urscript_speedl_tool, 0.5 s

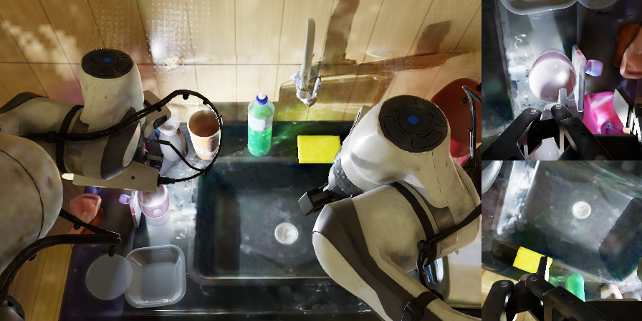R 166 700 338, -2 97 22, -92 7 -40, 88. L -225 792 424, -12 99 0, -99 -12 4, 50. Camera 987, 0 86 51, 100 0 0

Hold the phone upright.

speedl(in_tool([-0.104, 0.154, 0.096, -0.09, 0.23, -0.33]), a=5) # right
rq_move(0) # right
speedl(in_tool([-0.003, -0.005, 0.021, 0.00, 0.00, 0.00]), a=5) # left
rq_move(110) # left
